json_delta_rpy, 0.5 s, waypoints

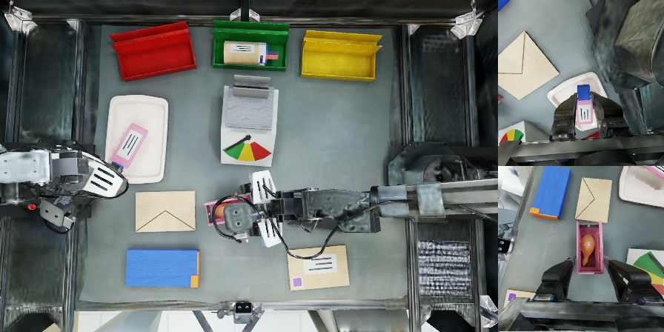R -63 5 67, -11 58 -81, 98 19 1, 53. L 26 309 58, 3 2 -100, 46 89 3, 25. Camera -10 -1 705, 7 -2 -100, 0 -100 2

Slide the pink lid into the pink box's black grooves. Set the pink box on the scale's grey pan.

{"right": {"position": {"x": 0.4, "y": -1.8, "z": -1.7}, "rotation": {"roll": -0.4, "pitch": -0.1, "yaw": 0.1}, "grip": 0.62}, "left": {"position": {"x": -51.0, "y": -25.6, "z": 49.4}, "rotation": {"roll": -0.7, "pitch": 0.4, "yaw": -19.1}, "grip": 0.00}}
